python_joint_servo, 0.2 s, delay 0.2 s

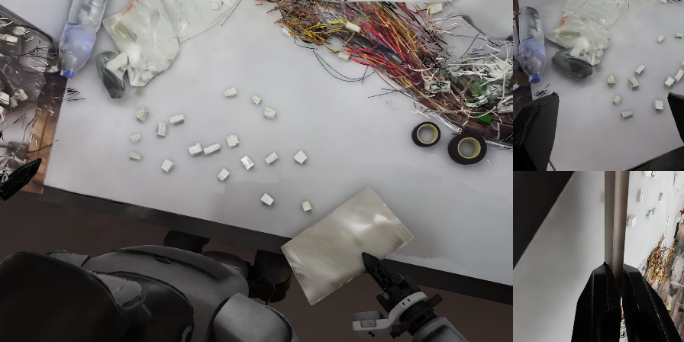R joints 54 -68 -36 8 -85 -68 -54, 84 -291 91, 51 62 -59, 40 44 81, 6. L joints 39 64 106 -37 -61 86 -57, 161 286 246, 77 -27 -58, -33 -94 0, 80. Camera 188 -175 713, 2 16 -99, 18 -97 -16
right.servo_j([0.948, -1.183, -0.624, 0.139, -1.481, -1.183, -0.936])
right.gripper.move(0.006)
left.servo_j([0.681, 1.121, 1.845, -0.648, -1.069, 1.496, -1.002])
left.gripper.move(0.080)

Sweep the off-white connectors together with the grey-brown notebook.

right.servo_j([0.799, -1.164, -0.506, 0.055, -1.290, -1.164, -0.626])
right.gripper.move(0.000)
